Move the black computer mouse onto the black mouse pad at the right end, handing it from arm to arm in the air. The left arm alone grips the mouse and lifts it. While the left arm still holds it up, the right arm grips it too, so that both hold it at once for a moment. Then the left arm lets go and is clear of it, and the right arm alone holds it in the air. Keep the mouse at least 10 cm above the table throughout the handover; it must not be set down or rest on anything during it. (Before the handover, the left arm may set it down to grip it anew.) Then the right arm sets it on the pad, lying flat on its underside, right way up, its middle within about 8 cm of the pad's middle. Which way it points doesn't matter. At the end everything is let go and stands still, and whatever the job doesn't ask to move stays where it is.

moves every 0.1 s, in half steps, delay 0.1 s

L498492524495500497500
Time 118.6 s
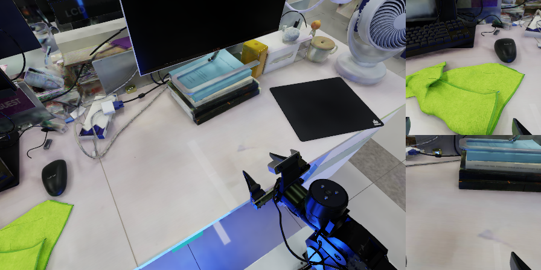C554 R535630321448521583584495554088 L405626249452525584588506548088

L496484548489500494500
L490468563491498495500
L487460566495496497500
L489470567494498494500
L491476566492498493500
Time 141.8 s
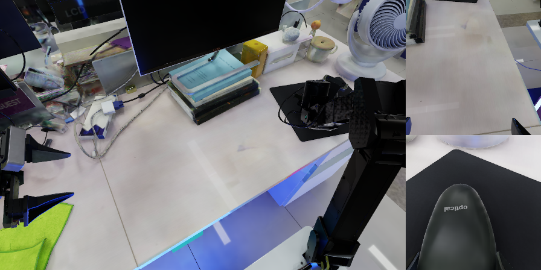C554 R608645388562545564572498431064 L435602300581549534537503407087

R495520504
R495520504
R494516506
R494510506
R494506503
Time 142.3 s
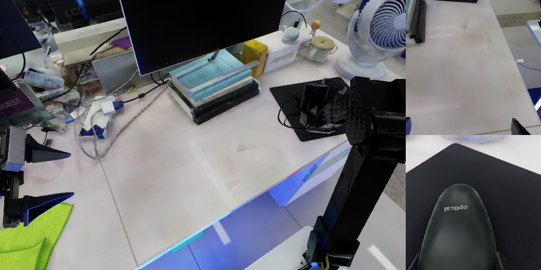C554 R609648388562545564572499431064 L435602300581549534537503407087

R494504503
R494504503
R494504503
R495504502
R497504501
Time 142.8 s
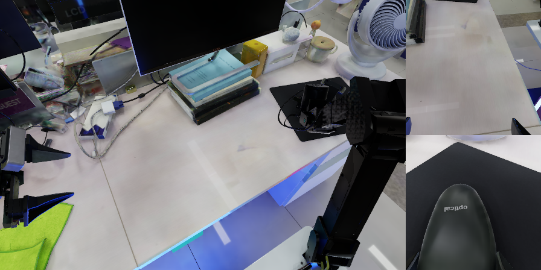C554 R608649388561545566574500432064 L435602300581549534537503407087

hold
hold
R498502499500500500525
R498502499500500500525
R500502500500500500521
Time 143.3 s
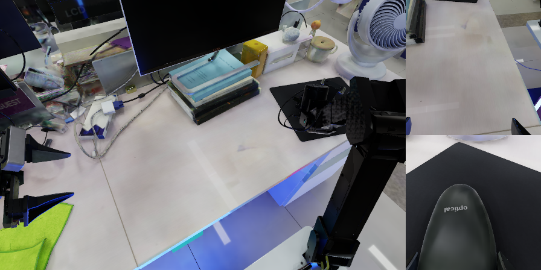C554 R608648389561544566574500432084 L435602300581549534537503407087

hold
hold
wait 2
R493476492
R485450485
R479428480
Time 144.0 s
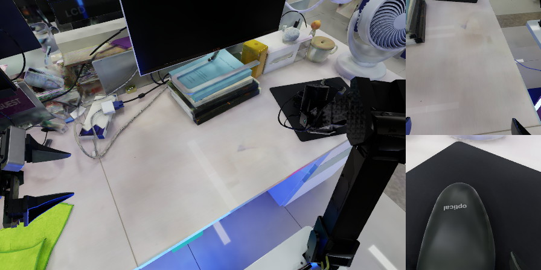C554 R608645387560545566574499433087 L435602300581549534537503407087

R481428476
R480436471
R479438468
R480436466
R479438468
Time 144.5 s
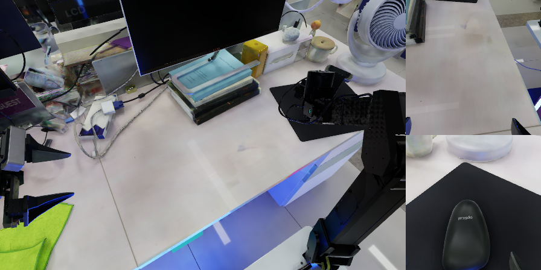C554 R601629382560545567575500434087 L435602300581549534537503407087

R488460480
R499482490
R503496495
R504494497
R504494497
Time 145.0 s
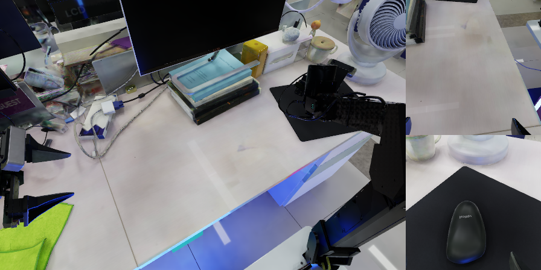C554 R599625380560545566575499433087 L435602300581549534537503407087

R504494497
R503494499
R501494498
R500496500
hold
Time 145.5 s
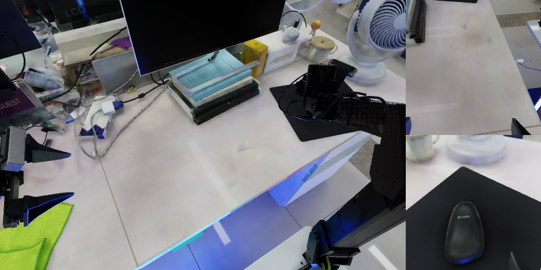C554 R600624379561545566574499433087 L435602300581549534537503407087

hold
hold
hold
hold
hold
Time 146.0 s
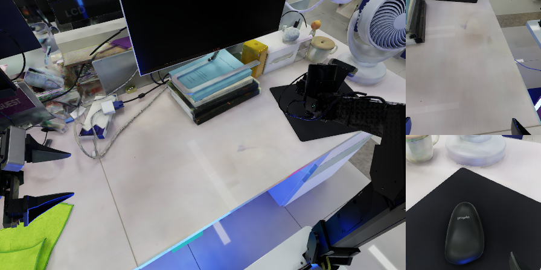C554 R600624379561545566574499432087 L435602300581549534537503407087

hold
hold
hold
hold
hold
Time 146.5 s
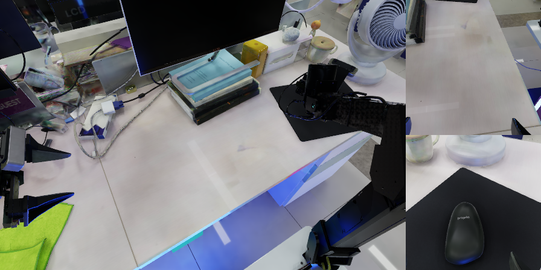C554 R600624379561545566574499432087 L435602300581549534537503407087

hold
hold
